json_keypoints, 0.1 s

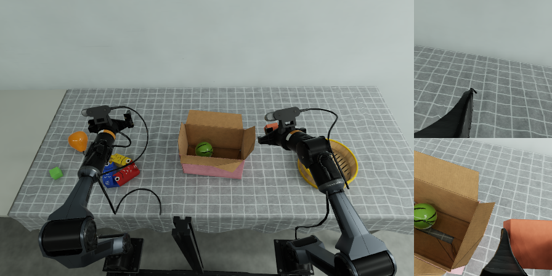R 324 -209 294, 76 17 -63, 24 -97 1, 35. L 413 347 257, 92 11 -37, 15 -99 8, 98. Camera -154 -21 939, 57 3 -82, 2 -100 -2
{"right": {"points": [233.5, -230.1, 369.5, 317.8, -182.5, 293.4, 330.7, -235.9, 294.2]}, "left": {"points": [302.1, 334.2, 301.0, 421.6, 289.4, 261.5, 404.2, 405.3, 252.3]}}

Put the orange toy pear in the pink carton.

{"right": {"points": [248.5, -198.7, 379.2, 326.3, -148.5, 299.8, 341.0, -189.4, 300.3]}, "left": {"points": [302.2, 364.7, 280.5, 424.6, 327.3, 241.3, 400.5, 443.2, 234.6]}}
